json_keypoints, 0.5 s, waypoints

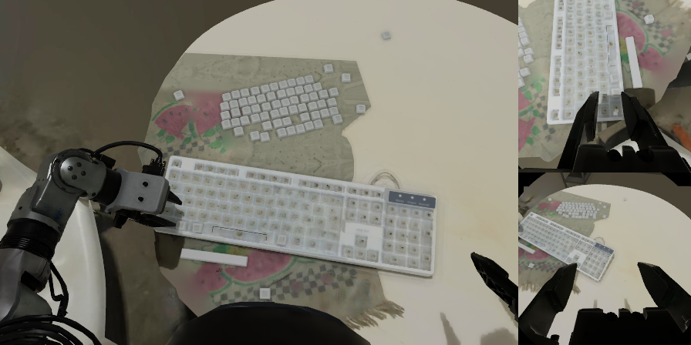R 240 -264 190, 71 36 -61, 43 -90 -4, 82. L 283 171 52, -3 -66 -75, -98 15 -10, 29. Camera 96 17 699, 38 4 -92, 10 -100 0
{"right": {"points": [154.8, -307.1, 263.1, 218.1, -218.0, 192.0, 261.4, -310.0, 188.2]}, "left": {"points": [286.4, 250.1, 141.8, 259.1, 174.6, 49.4, 307.2, 167.1, 54.2]}}

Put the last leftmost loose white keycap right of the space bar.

{"right": {"points": [154.8, -307.1, 263.2, 218.1, -218.0, 192.1, 261.4, -310.1, 188.3]}, "left": {"points": [304.0, 183.2, 152.4, 334.5, 101.6, 66.1, 376.1, 130.0, 68.8]}}
